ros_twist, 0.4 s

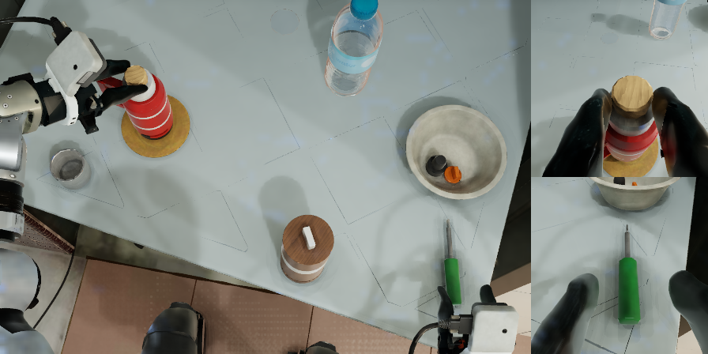R 242 -263 52, 90 12 -41, 13 -99 -1, 43. L 430 190 164, 58 -65 -48, -75 -66 -2, 26. Camera 87 -28 937, 30 4 -95, 15 -99 0

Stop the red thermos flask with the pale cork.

right_twist: {linear: {x: 0.000, y: 0.000, z: 0.000}, angular: {x: 0.00, y: 0.00, z: 0.00}}
right_gripper: {position: 0.044}
left_twist: {linear: {x: 0.001, y: -0.001, z: 0.002}, angular: {x: -0.01, y: -0.01, z: 0.00}}
left_gripper: {position: 0.046}
